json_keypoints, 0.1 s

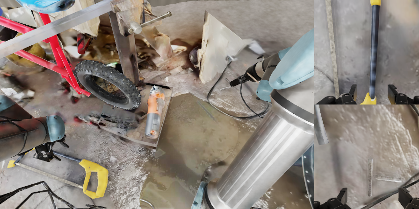R 649 -396 93, 36 19 -91, -47 88 0, 87. L 285 410 74, -21 -28 -94, 96 -26 -14, 56. Camera 79 -2 850, 50 1 -87, 1 -100 -1
{"right": {"points": [606.3, -419.5, 202.8, 674.6, -443.9, 93.1, 624.1, -349.0, 93.3]}, "left": {"points": [310.9, 443.2, 186.2, 321.7, 400.0, 68.4, 248.9, 419.9, 79.1]}}

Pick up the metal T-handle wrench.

{"right": {"points": [604.5, -422.4, 189.3, 656.3, -432.4, 76.5, 624.2, -373.4, 76.5]}, "left": {"points": [310.9, 443.1, 186.1, 321.3, 400.1, 68.3, 249.1, 419.8, 79.0]}}
